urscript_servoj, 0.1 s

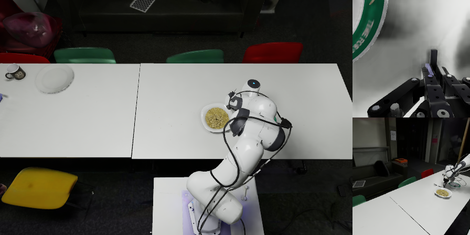R joints -41 44 17 -103 -19 147 -22, 592 -271 13, 3 0 -100, -17 99 0, 9. Camera -123 156 1364, 45 0 -89, -1 -100 0
servoj([-0.7113, 0.7744, 0.2902, -1.8006, -0.3379, 2.5625, -0.3849])
rq_move(228)

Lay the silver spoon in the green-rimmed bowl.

servoj([-0.7230, 0.7516, 0.3015, -1.8111, -0.3274, 2.5418, -0.3947])
rq_move(255)
